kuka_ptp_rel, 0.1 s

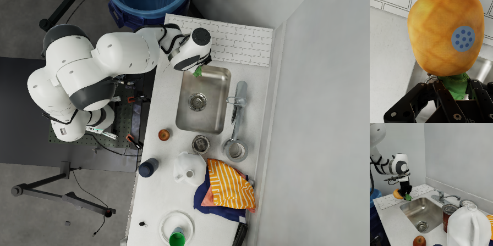R joints 18 23 12 -123 -5 146 110, 492 288 72, -1 2 -100, 97 24 0, 34. Camera 468 -71 1131, -2 6 -100, 100 7 -1

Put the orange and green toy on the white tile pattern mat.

PTP_REL {A1 1.40, A2 0.67, A3 -0.03, A4 1.09, A5 -0.18, A6 -0.37, A7 1.41}
GRIP(0.0)
